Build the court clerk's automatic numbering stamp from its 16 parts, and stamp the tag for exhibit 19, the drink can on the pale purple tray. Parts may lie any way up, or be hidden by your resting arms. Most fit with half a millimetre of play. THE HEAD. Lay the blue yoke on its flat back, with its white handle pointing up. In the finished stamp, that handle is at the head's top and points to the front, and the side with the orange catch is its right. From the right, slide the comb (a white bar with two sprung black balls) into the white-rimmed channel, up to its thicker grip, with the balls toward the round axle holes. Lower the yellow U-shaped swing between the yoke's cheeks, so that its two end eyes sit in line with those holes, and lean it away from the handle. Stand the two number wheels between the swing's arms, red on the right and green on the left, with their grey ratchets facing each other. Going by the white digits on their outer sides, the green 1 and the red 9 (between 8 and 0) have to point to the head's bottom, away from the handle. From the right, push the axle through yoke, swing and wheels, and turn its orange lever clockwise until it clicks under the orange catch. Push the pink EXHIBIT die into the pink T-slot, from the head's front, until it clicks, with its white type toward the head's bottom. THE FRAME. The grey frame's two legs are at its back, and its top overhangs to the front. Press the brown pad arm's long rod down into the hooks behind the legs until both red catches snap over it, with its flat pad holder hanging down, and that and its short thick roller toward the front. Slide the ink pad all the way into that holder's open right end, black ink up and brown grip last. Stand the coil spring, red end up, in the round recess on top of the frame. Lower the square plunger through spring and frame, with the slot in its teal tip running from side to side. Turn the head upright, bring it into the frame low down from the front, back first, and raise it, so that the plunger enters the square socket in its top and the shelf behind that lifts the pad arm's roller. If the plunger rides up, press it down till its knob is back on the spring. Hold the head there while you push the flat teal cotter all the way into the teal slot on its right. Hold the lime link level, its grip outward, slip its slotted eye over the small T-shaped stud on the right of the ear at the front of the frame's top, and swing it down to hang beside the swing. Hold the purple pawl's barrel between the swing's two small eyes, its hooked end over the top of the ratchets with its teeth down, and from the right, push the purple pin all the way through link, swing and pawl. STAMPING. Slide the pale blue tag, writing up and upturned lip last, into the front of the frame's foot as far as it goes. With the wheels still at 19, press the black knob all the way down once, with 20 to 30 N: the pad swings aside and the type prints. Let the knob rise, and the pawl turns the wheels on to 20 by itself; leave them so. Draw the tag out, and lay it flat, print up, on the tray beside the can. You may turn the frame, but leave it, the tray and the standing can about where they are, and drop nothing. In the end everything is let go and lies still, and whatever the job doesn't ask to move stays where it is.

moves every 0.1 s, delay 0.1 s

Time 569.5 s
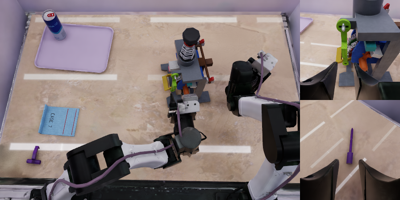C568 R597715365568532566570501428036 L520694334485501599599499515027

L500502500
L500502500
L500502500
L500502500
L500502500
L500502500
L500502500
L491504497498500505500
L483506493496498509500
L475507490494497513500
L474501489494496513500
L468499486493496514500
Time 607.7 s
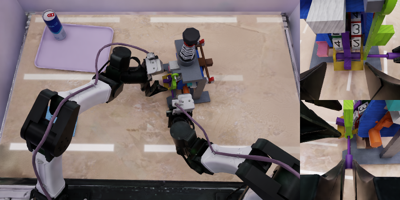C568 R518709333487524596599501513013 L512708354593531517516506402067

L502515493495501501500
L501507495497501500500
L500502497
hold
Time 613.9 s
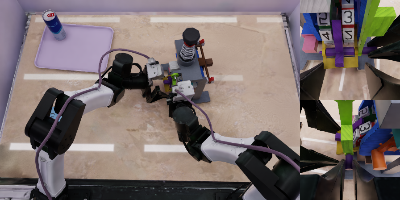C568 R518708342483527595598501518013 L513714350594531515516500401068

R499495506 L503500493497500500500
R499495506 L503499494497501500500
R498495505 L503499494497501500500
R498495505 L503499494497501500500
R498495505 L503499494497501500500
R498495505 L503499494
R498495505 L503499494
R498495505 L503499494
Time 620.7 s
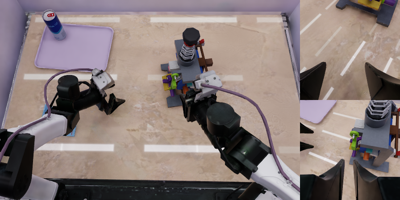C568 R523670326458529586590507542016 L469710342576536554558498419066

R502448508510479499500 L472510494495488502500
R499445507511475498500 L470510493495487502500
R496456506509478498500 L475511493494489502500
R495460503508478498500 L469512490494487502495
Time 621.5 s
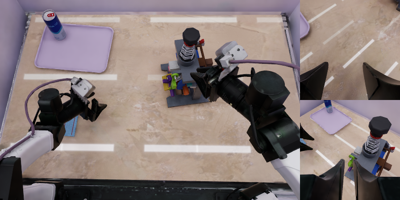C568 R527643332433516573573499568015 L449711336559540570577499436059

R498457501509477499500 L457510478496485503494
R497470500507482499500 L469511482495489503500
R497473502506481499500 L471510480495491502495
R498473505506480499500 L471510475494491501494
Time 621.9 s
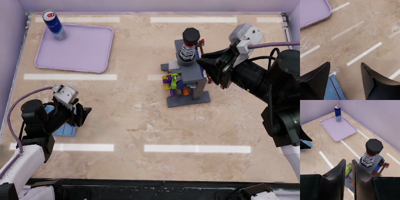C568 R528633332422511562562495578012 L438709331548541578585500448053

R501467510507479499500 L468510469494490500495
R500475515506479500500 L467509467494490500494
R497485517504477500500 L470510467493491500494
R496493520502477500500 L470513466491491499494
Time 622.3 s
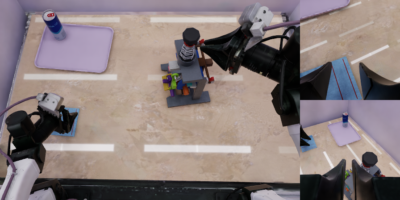C568 R528624337414507550549491587012 L425708324534541585593502462045

R497498516501482499500 L482515473491494498500
R496507519500483499495 L488513477492497498494
R495514522499483500495 L492511482493499498495
R494517531498482500500 L488507483494498498495
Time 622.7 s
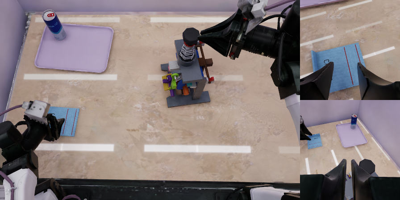C568 R526625344407508536535492593004 L417708318525544586596502472038

R495526538496484500496 L484502485496496499500
R495529538495486500500 L485498487498497499500
R495528534494487500500 L485493489499498500500
R497518523497490500500 L489493493
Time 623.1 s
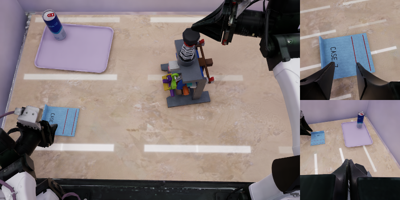C568 R524634357403510524524499597000 L410709313517546587598502480037

R499516510499493500500 L485493491499498500495
R500517497499495500507 L480495487499495500495
R501511494501496501500 L475496483498492500495
R502506495501497501500 L476496484498493500500
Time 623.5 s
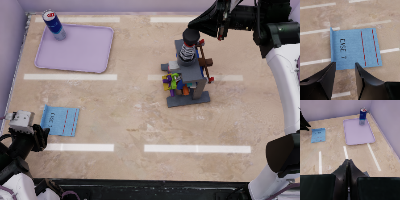C568 R523641360403513521521504598000 L403709308507548587600502490032

R503495496504497502500 L482495488498496500500
R503489496506497502500 L491500496
R503489495505497502500 L498504503499503498500
R503491495504497502500 L501507507500505497500
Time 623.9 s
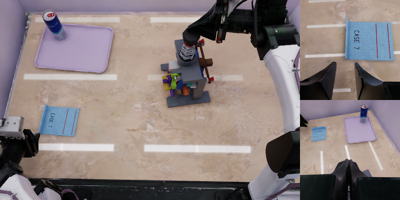C568 R523641360403512520521503598000 L398709305500549587600504497031

R502493495503497501500 L500508508500504498500
R502496496502498501500 L501508508501504498500
R502499499 L502508508501504499500
R502500500 L502510507500503498500
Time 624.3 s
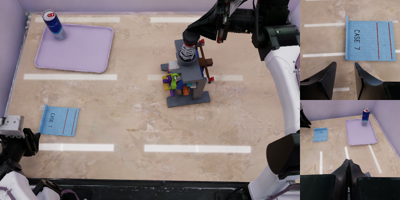C568 R523639359402510517518500598000 L397711306502550587600503496031

R502501501 L503511506499503498500
R501501501 L503510504499502497500
L502507503
L501506502499500497500
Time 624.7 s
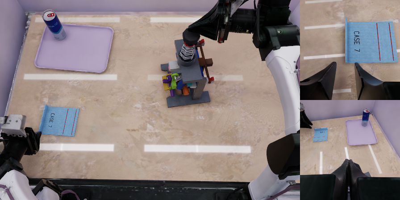C568 R523639359402510518518500598000 L398712308504549587600504494031

L502507501499500497500
L503507500498500496500
L503508500498501496500
L503506500498501496500
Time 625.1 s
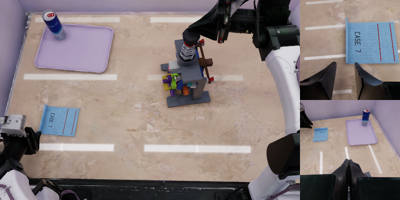C568 R523639359402510518518500598000 L398713308504549587600503494031

L502503500
L501499501
L500498501
L500498501
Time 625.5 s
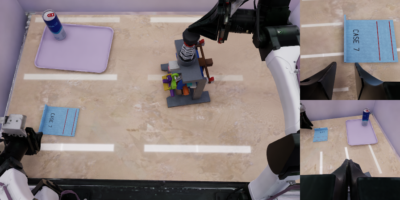C568 R523639359402510518518500598000 L398715308506551586600500493031

L500498501
L500498501
L500498501
L500498501
L500498501
L500498501
L499498501
L499498501
L497502504501499501500
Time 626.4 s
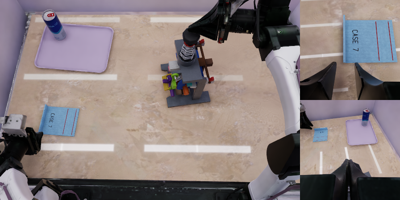C568 R523639359402510518518500598000 L399715308506551586600500493031

L496505506501498502500
L496509508501498502500
L497514507
L497519505499496500500
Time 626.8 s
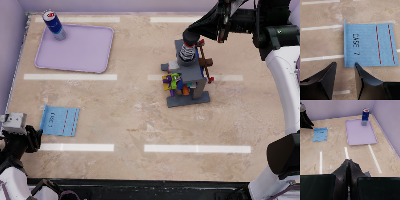C568 R523639359402510518518500598000 L398715310507548587600501491031

L497519503499496501500
L496515502499495501500
L496513502499496502500
L497513501499497502500
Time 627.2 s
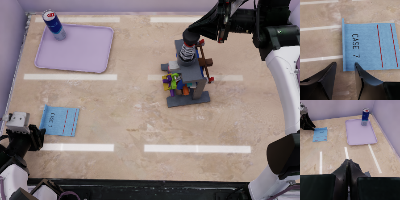C568 R523639359402510518518500598000 L398718312508548587600500491031

L499515500498497501500
L500514498498497500500
L499511498498497501500
L498509497498496501500
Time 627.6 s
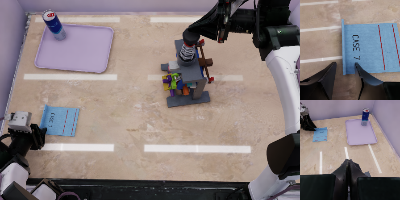C568 R523639359402510518518500598000 L399720313508548588600501490031

L499508496497496501500
L499509495497496500500
L499509494497496500500
L499508495498497500500
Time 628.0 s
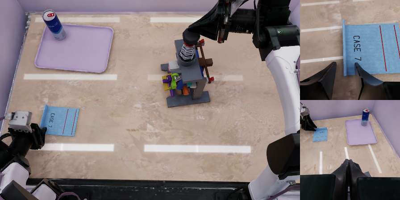C568 R523639359402510518518500598000 L399721313507548587600501491031

L499504497
L498501499
hold
hold
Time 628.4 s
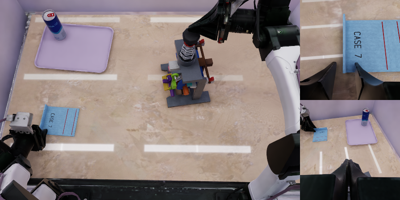C568 R523639359402510518518500598000 L398722312505550587600501493031

L500500500500500500469
L501500500500500500469
L501500500500500500481
hold
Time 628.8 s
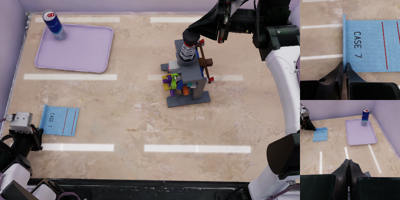C568 R523639359402510518518500598000 L398722312505549587600501494003

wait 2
L498496502
L496492504501501501498
L497489503
L498485502500501500498
L498479502
L497473503
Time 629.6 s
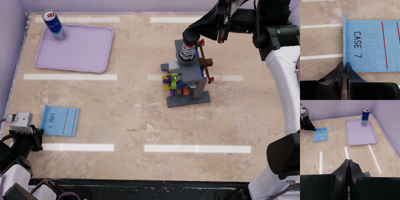C568 R523639359402510518518500598000 L399721312505550587600501494004

L498472503
L500474501
L501482500
L500488500
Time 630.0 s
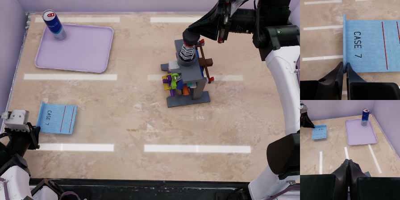C568 R523639359402510518518500598000 L399714312504549587600502494004

L499492501
L498491502
L497490504
L496489504
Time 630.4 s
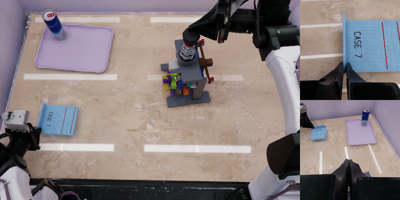C568 R523639359402510518518500598000 L400715311506550586600499494004

L495489504
L497494503
L500498501
L502501500
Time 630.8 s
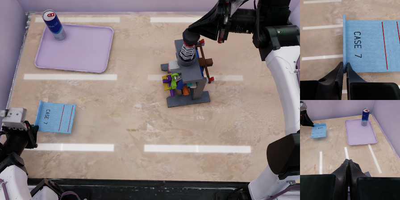C568 R523639359402510518518500598000 L398712312505549587600502493004

L502501500
hold
hold
hold
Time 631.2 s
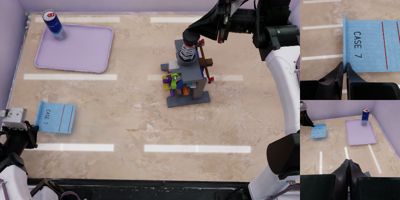C568 R523639359402510518518500598000 L398712312505550587600501493004

hold
hold
hold
hold
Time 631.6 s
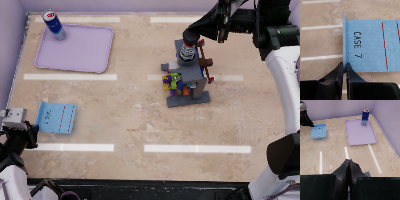C568 R523639359402510518518500598000 L399712312506549587600501493004

hold
L513503506500497500498
L527505512501495500498
L528506512501494500498
L527508511500489498498
L520507512500484497498
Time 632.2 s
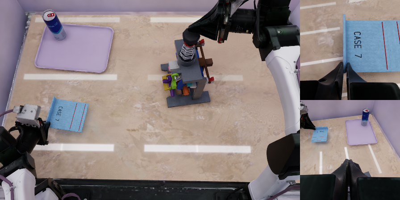C568 R523639359402510518518500598000 L410712316510548587599502487003

L517507511499485498498
L517502514501484498498
L513496518502482498498
L513494520503483498498
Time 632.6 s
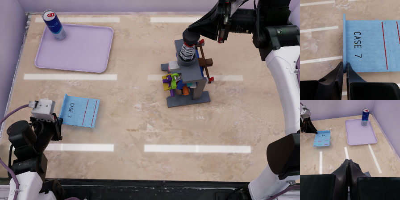C568 R523639359402510518518500598000 L421713321509550586599501490004

L518494521504484498498
L517490524506482499498
L515485525508483499498
L518483527508483498498
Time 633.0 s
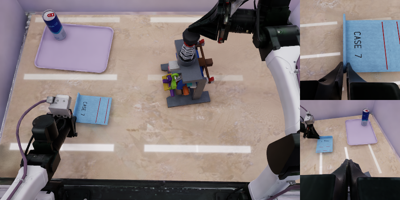C568 R523639359402510518518500598000 L433717323508554584600500491004

L518483529509482498498
L515484526508483498498
L521486525508484498498
L521486525508483498498
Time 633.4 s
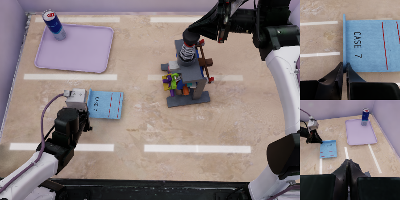C568 R523639359402510518518500598000 L441717328503555584600501495004

L518485524508484498498
L522491521506485499498
L522495519504485500498
L516496515503486500498
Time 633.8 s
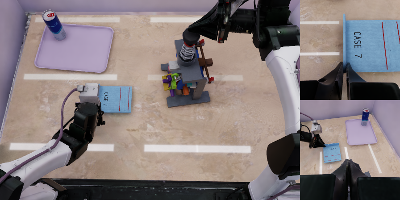C568 R523639359402510518518500598000 L452717333498554584600502502004

L519496516503487500498
L518494517504486500498
L517494516505487501498
L523495516505488500498
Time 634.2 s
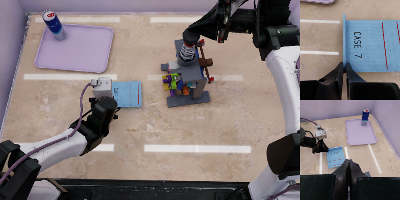C568 R523639359402510518518500598000 L463718338495555584600502505004

L521496515505488500498
L520495516505488500498
L518497514505489500498
L512500510504490500498
